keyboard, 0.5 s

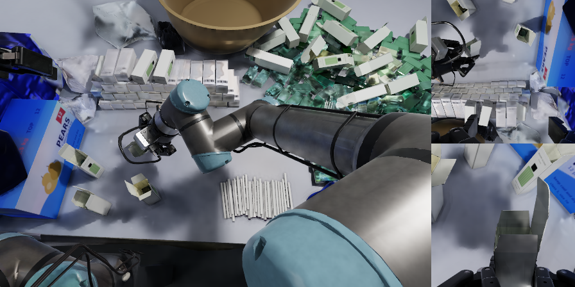R -215 678 323, -51 86 7, -58 -41 70, 40. L -349 354 314, 2 90 44, -100 0 5, 88. Camera 756, -2 90 43, 100 2 0

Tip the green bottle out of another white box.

R> d30 f3 i15 q8 l10 x1
